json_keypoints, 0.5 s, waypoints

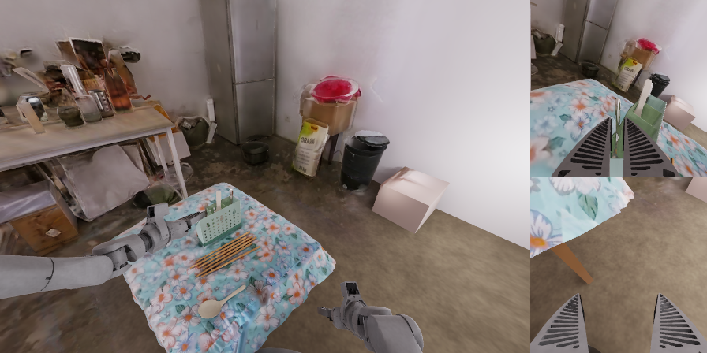R 438 -235 -124, 51 -1 -86, -2 -100 0, 119. L 672 290 132, 85 -40 -35, -27 -89 36, 20. Base. Camera 40 27 721, 84 0 -54, 0 -100 0
{"right": {"points": [376.5, -233.4, -20.7, 439.0, -165.0, -123.9, 436.0, -304.2, -124.2]}, "left": {"points": [570.6, 337.1, 173.9, 667.2, 271.8, 139.0, 677.8, 307.2, 124.7]}, "base": [0.0, 0.0, 0.000]}

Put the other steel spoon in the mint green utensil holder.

{"right": {"points": [376.3, -233.5, -21.2, 438.8, -165.0, -124.4, 435.8, -304.2, -124.7]}, "left": {"points": [550.6, 346.4, 194.3, 646.9, 280.9, 159.3, 657.7, 316.7, 145.0]}}
